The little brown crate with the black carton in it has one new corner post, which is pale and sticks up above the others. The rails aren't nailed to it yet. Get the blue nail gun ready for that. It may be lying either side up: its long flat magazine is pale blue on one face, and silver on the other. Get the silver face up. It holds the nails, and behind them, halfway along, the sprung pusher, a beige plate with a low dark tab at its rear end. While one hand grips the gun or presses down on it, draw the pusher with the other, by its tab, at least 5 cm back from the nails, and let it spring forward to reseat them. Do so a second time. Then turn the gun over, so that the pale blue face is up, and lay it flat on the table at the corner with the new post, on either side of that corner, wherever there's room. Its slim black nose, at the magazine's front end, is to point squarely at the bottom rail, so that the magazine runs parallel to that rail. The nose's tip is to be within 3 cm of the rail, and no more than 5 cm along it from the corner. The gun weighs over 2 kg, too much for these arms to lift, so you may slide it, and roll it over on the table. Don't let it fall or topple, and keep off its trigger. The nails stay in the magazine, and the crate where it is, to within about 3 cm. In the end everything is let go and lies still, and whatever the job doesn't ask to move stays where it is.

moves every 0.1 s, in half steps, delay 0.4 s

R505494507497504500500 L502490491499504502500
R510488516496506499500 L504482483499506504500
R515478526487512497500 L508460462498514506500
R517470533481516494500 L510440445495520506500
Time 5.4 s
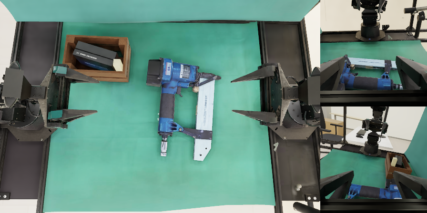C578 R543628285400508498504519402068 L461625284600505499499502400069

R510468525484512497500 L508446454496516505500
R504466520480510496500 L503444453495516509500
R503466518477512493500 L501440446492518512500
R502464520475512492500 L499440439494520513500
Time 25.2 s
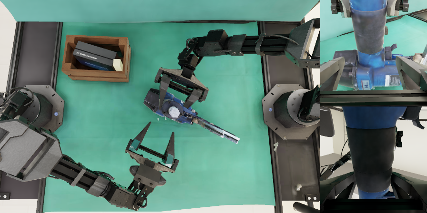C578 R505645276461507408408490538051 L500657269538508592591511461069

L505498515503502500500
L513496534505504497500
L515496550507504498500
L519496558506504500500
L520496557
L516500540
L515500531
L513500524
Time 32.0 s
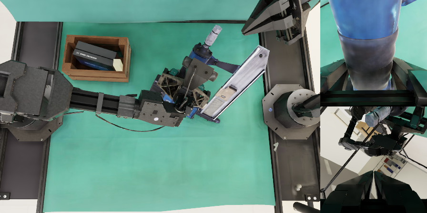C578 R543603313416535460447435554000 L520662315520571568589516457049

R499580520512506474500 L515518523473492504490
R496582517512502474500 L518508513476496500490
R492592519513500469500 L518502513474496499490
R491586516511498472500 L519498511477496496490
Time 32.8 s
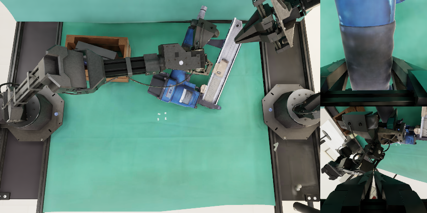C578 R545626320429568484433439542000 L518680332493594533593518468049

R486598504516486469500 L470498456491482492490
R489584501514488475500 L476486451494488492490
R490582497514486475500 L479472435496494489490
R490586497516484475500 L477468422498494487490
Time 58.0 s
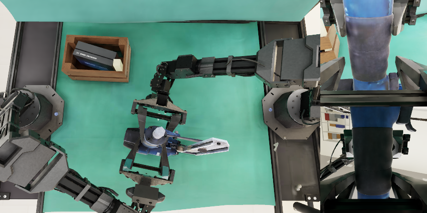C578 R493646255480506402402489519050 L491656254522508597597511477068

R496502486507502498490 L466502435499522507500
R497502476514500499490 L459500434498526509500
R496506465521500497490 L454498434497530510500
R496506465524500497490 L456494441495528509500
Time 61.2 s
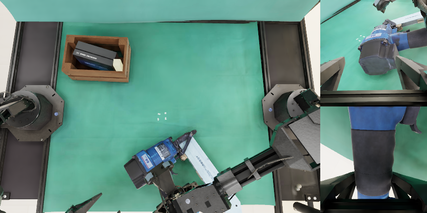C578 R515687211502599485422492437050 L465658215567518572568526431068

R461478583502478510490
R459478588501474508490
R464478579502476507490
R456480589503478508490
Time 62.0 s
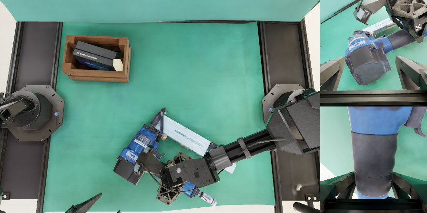C578 R512688230509599485456490411050 L465658215567518572568526431068

R450494586503478508490
R453494583505480510490
R457494579505480507490
R460496574505480507490
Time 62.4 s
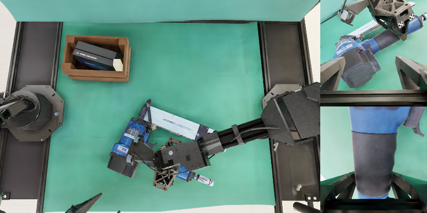C578 R506687241509598485471489405050 L465658215567518572568526431068

R467494564505486507490
R473494556505490507490
R477494551505490507490
R478494550505492507490
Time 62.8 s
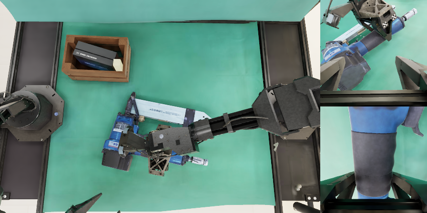C578 R501687252510599487487488402050 L465658215567518572568526431068

R478494550505492507490
R481496547505494507490
R482494543503496505490
R485494542503496505490
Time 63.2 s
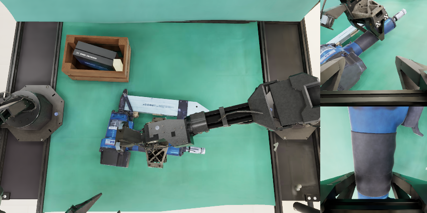C578 R500687255510599487493488401050 L465658215567518572568526431068

R489494543503494505490
R488494542505496507490
R490496533503500505490
R491494529503502505490
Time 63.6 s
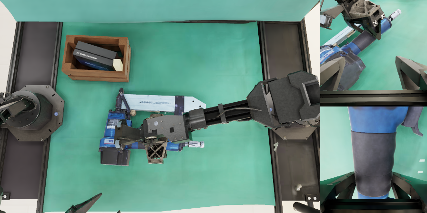C578 R499687258511599488498488401050 L465658215567518572568526431068

R492494528505502504490
R491494529505504504490
R492494528505502504490
R494494526505502504490
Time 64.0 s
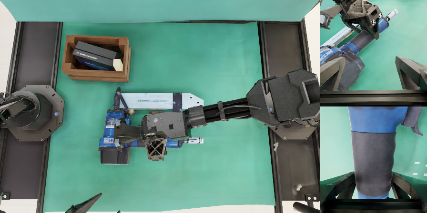C578 R498687260510599488501487401050 L465658215567518572568526431068

R493494523503504503490
R497494516
R498492514
R499494510
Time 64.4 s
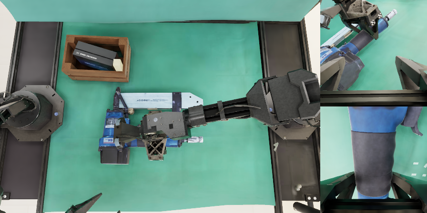C578 R498687261509599488502488401050 L465658215567518572568526431068

R500494506
R499494504
R500494503
R500496500
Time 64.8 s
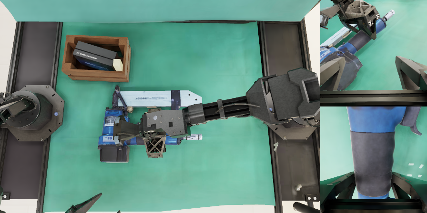C578 R497687262509599489502489401050 L465658215567518572568526431068

R501496498
R500498497
R501498496
R501498496
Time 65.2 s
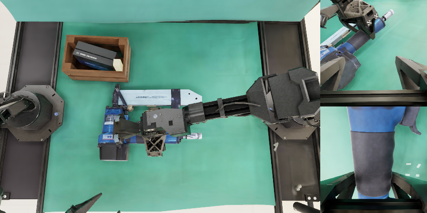C578 R497687263508599489500489401050 L465658215567518572568526431068

R501498496
R501498496
R501498496
R501500496
R508504494
R515508492
R516518493
R516526490500500500490
R513532490
R511538491
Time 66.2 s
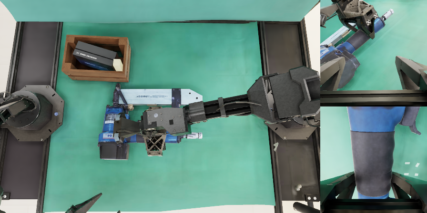C578 R498687264507599489499489401050 L465658215567518572568526431068

R511532491
R511528491
R509524492
R508522491
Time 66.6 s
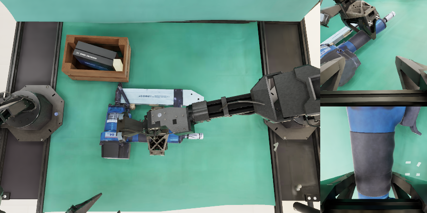C578 R499689264506599489498489401050 L465658215567518572568526431068

R508522491501498496520
R508522491501498496520
R508522491501496496517
R510522485501492496500
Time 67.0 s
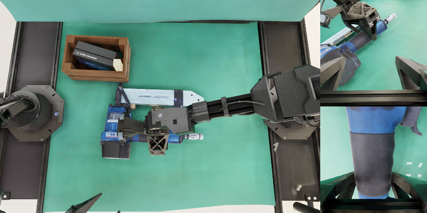C578 R499690264505599489498489401050 L465658215567518572568526431068

R510520485501492496500
R507518485500494497500
R508514488500494497500
R504498493
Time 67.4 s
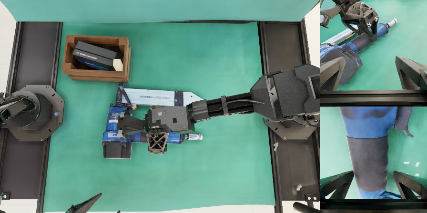C578 R499690265506599489496489401068 L465658215567518572568526431068

R500482497
R497456503
R490430505
R485406505
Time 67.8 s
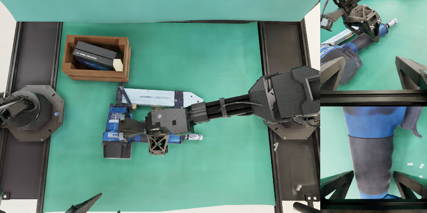C578 R500692264508599490499490401068 L465658215567518572568526431068

R481390507499502507500
R481388507499502507500
R484392507498504509500
R486410507498504509500
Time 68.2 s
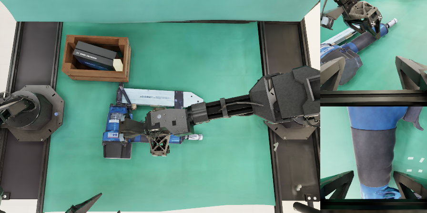C578 R501686264511599490499490401068 L465658215567518572568526431068

R488426508499504507500
R488446508499504507500
R488460508499504507500
R489468509499506507500
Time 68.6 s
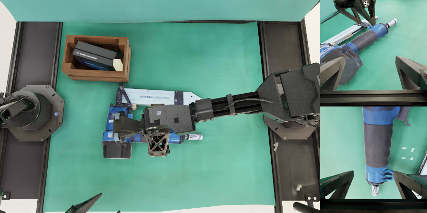C578 R500673263511599490501490401068 L465658215567518572568526431068

R489470509499506507500
R491472508499504507500
R489470509498504509500
R491476508499504507500
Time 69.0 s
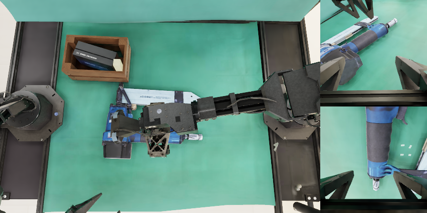C578 R500670263512599490501490401068 L465658215567518572568526431068

R495486506
R496496502
hold
hold
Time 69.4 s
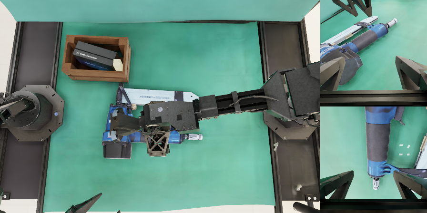C578 R499667264509599489499489401068 L465658215567518572568526431068

hold
hold
hold
hold
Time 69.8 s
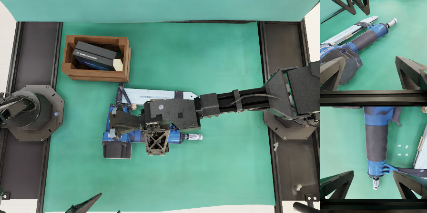C578 R499666265508599489499489401068 L465658215567518572568526431068

hold
hold
hold
hold
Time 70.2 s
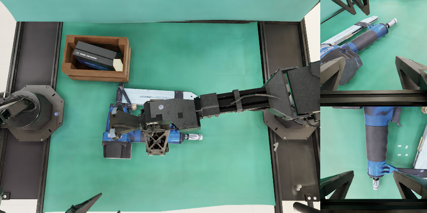C578 R499666265508599489499489401068 L465658215567518572568526431068

hold
hold
hold
hold
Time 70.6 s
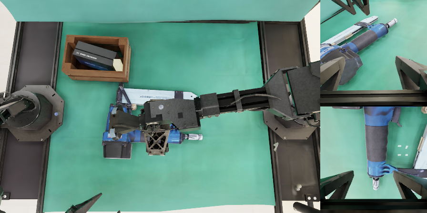C578 R499666265508599489499489401068 L465658215567518572568526431068

hold
hold
hold
hold
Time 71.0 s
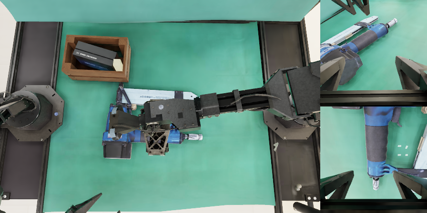C578 R499666265508599489499489401068 L465658215567518572568526431068

done
